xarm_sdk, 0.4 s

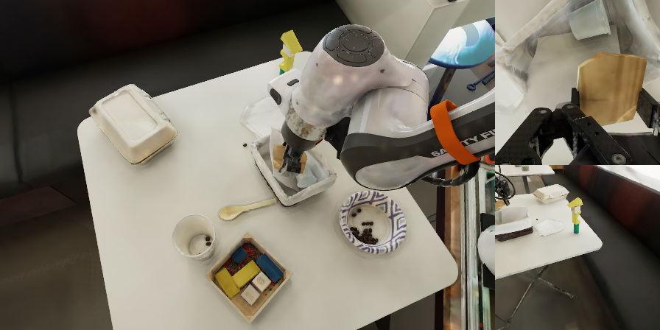R 536 -41 138, 16 -3 -99, -12 99 -5, 58. Camera 518 292 755, 14 -43 -89, -96 -28 -1
arm.set_servo_cartesian([535.6, -41.2, 138.2, -177.1, 8.8, -172.5])
arm.set_gripper_position(560)

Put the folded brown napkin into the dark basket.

arm.set_servo_cartesian([509.8, -55.3, 78.5, -176.4, 9.7, -165.9])
arm.set_gripper_position(172)
